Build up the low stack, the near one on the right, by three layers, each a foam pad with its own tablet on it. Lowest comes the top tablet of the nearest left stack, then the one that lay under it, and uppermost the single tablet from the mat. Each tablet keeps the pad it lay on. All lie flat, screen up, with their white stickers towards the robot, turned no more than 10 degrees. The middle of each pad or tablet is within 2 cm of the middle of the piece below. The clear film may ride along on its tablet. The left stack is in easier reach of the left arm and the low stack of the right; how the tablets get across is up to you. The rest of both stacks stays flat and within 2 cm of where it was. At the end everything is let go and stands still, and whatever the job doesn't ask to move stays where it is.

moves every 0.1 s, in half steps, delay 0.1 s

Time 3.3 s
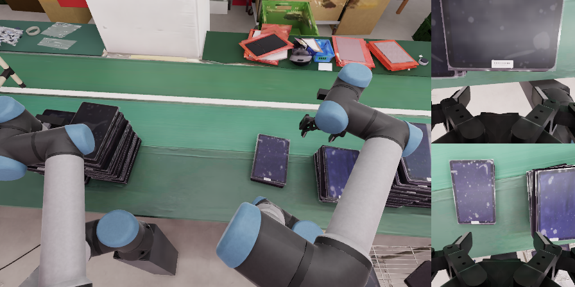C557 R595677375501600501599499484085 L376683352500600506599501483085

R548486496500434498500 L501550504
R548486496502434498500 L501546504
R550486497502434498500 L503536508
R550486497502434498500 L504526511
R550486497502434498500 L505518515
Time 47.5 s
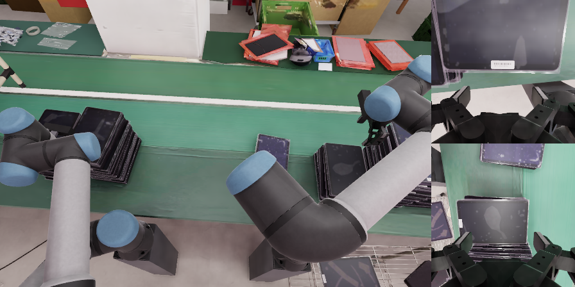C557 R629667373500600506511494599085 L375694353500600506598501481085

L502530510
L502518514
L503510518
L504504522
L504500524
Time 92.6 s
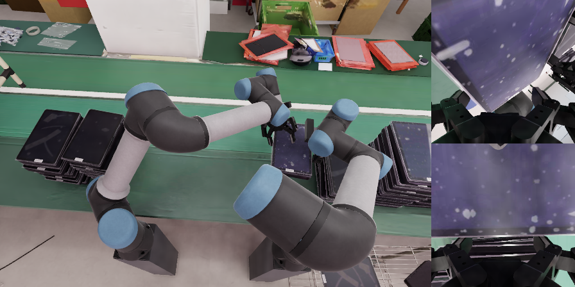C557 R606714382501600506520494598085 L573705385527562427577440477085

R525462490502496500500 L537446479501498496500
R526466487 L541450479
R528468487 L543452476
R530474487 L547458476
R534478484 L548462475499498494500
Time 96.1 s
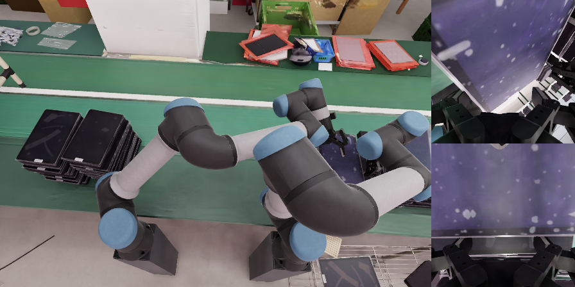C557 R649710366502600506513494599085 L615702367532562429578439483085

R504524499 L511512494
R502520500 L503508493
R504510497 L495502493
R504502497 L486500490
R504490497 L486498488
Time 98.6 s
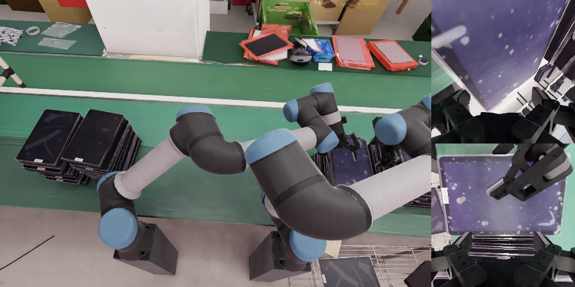C557 R649687365500600506512494599085 L626703363533562429576438482085

R503456495 L494492503
R503456495 L485484507
R501452496 L477476510
R501450494 L472468513
R501448494 L468464516
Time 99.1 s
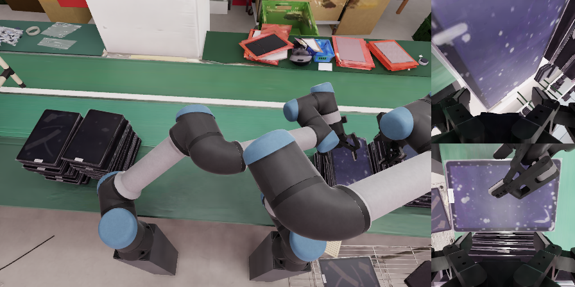C557 R649682365500600506512494599085 L625702363533562428577438482085

R501446494 L466462516
R501446494 L464460516
R501446494 L465460518
R501458496 L470468515
R501470496 L478476512
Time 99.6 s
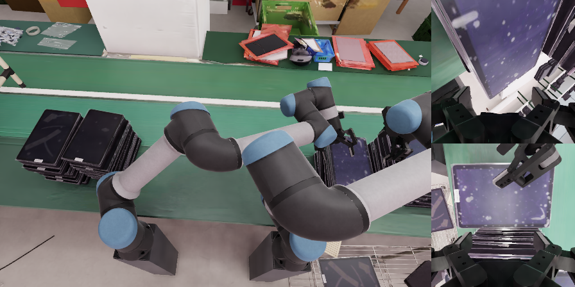C557 R648675364500600506512494599085 L621697365533562428577438482085

R501480496 L485482509
R501488496 L491488506
R504492497 L492490503
R504494497 L494492503
R502496498 L496496503
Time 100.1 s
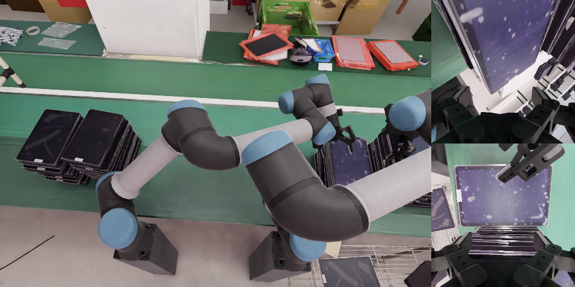C557 R648672364500600506512494599085 L619695366533562428577438482085

hold
hold
hold
hold
hold
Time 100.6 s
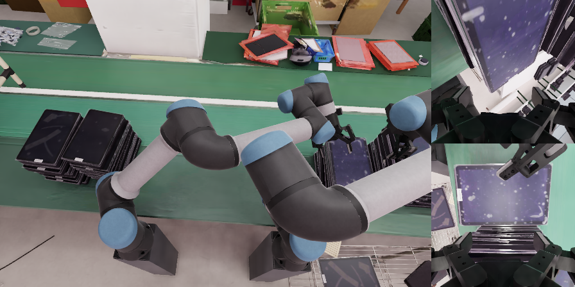C557 R649671364500600506512494599085 L618695366533562429577438482085

hold
hold
hold
hold
hold
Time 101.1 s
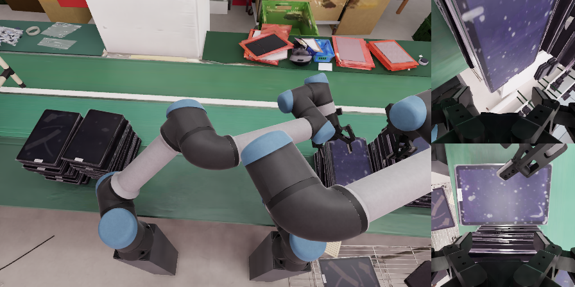C557 R649671364500600506512494599085 L618695366533562429577438482085

hold
hold
hold
hold
hold
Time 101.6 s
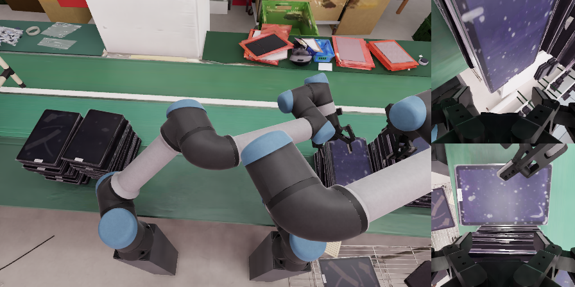C557 R649671364500600506512494599085 L618695367533562429577438482085

done
